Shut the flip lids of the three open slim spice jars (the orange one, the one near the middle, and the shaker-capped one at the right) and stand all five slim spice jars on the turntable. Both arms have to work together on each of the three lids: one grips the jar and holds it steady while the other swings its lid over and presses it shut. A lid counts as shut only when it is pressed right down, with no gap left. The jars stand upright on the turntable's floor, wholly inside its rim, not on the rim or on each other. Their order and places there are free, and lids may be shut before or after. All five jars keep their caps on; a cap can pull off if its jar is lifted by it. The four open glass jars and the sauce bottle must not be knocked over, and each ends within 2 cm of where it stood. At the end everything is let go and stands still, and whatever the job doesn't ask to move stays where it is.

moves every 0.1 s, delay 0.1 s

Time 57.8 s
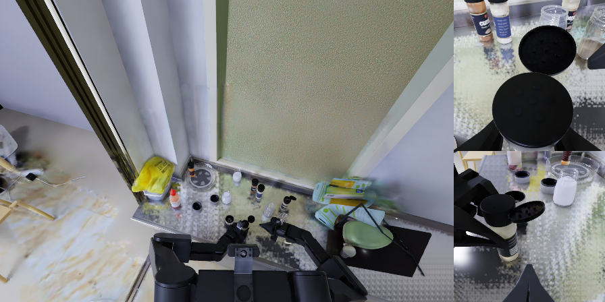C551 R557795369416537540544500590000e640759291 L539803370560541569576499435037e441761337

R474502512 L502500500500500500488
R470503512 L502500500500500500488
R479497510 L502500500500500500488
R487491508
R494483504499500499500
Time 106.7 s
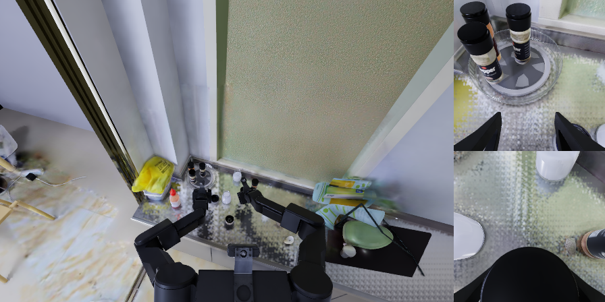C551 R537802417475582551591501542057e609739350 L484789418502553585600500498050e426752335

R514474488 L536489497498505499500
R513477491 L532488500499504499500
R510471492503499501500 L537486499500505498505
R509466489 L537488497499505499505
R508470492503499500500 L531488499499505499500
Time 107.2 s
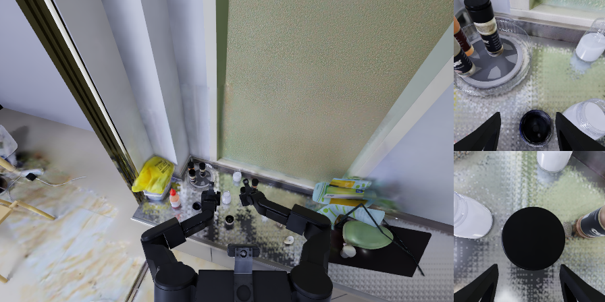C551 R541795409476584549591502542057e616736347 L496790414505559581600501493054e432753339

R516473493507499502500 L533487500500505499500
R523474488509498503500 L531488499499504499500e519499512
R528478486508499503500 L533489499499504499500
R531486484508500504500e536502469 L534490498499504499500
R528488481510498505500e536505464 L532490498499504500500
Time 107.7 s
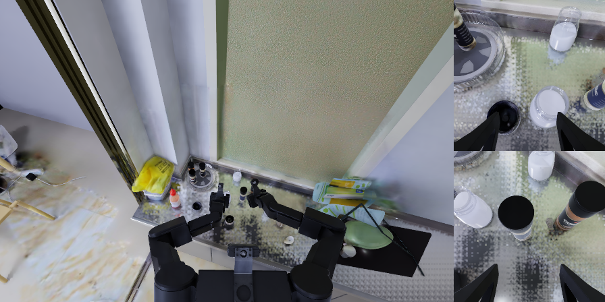C551 R550785405472575559590500543057e629732339 L508790410510563577599500487054e439753342

R531488479509498505500 L531488499499505500500
R538487482510499504500 L533488499499505499500
R535484483512499505500 L532489499499504500500
R533487481510499505500 L532490498499504500500
R533488481509499505500 L534489499499504500500
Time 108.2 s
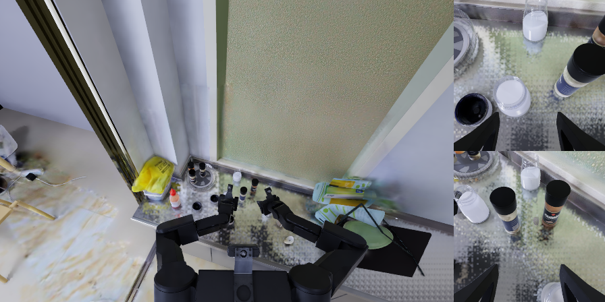C551 R564780396462560570588501547057e643731323 L522789405516568572598499479054e446753346

R531486484509499505500 L528492502499503500500
R529489484507499504500 L526492503500503500500
R522493488505500502500 L519492504
R517494491504500502500 L518494506500502500500
R512492492504499502500 L517495508500502500500
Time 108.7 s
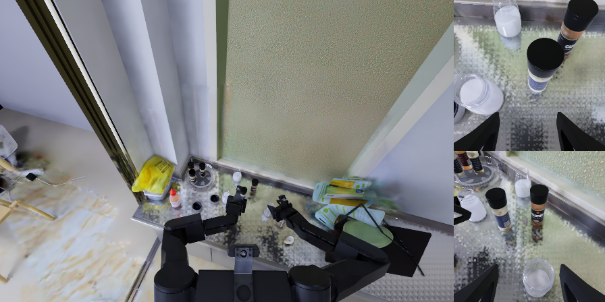C551 R574776390456548576587501550057e652726311 L531790403518570569597499475054e454753349

R515493492503500501500 L517496508
R514494494503501501500e507495485 L514495507500501500500
R508496496e504498490 L511496508
R503497498 L508496510
R502495499 L507496512
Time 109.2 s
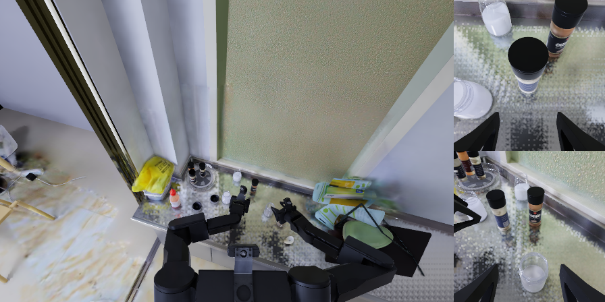C551 R577775388455545577587501549057e655725306 L534792404519571568597499474054e457753350

R503495500 L508497511
R503495500 L508497510
R503495500 L507496508
R502496500 L506494506
R502497500 L506493505
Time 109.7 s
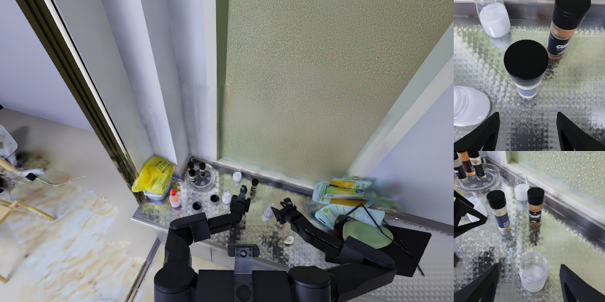C551 R578775387456545578587501549057e655724306 L535794405518571568596500474054e459753350

R501498500 L506493505
R501498501 L506493505
R500498501 L506493505
L505493504
L502494504
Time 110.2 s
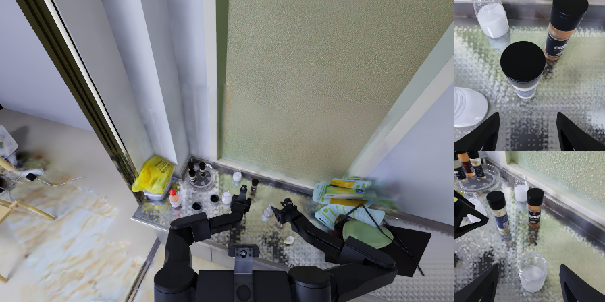C551 R578774387456544578587501549057e655724306 L537793406519571568596499473054e459753350

L500496503
L500499502
hold
hold
hold
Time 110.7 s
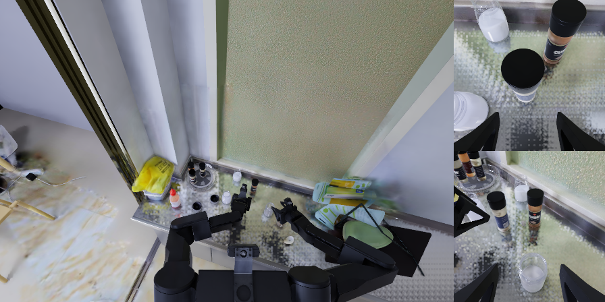C551 R578774387456544578587501549057e655724306 L537792407519571568596499474054e460752350

hold
L500503506500501500511
L498507512500501500510
L496512516500499501508
L497515516
L501517514
L501517513
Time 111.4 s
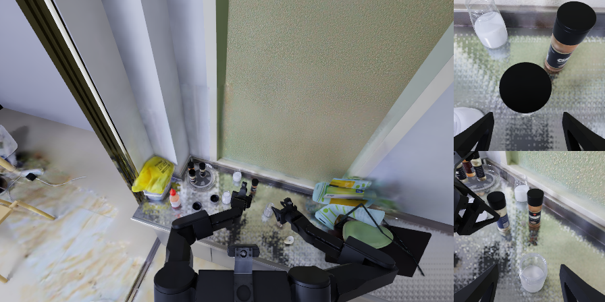C551 R578774387455544578587501549057e655724306 L538796414521570569596499472065e462753351

L500519512
L499521512
L499518509
L498515505
L498511501499499501482
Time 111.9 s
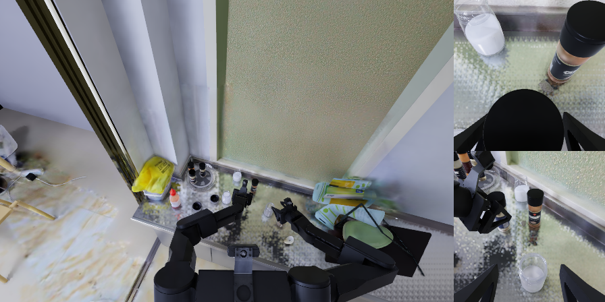C551 R578774387455544578587501549057e655724306 L539802420520570569596500472065e466753351

L498508499499499500482
L499506497499500500486
L500506496
L499507496499500500479
L499507496499500500481
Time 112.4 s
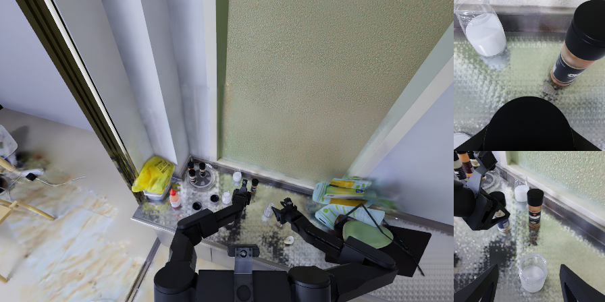C551 R578774387455544578587501549057e655724306 L539802420520570569596500473038e467753351

L499505497499500500488
L499505497499500500488
L498494498499499500488
L497482499
L487464508500496500490
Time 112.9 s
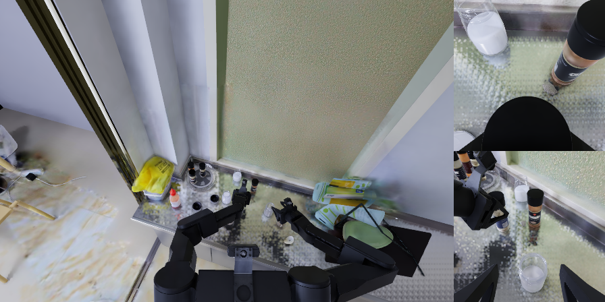C551 R578774387455544578587501549057e655724306 L538802420518571568597499475037e466752351

L477447519503492500490
L465436531505489501490
L462436532505488500490
L466452528505488500490
L468466525504489500490
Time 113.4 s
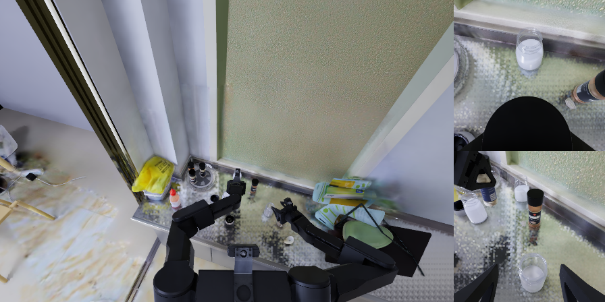C551 R578774387455544578587501549057e655724306 L525782428505572569600500494037e462743357

L468476523502489500490
L474481518502492501490
L468484522503490501490
L465488524502488501490
L460489527502486501490
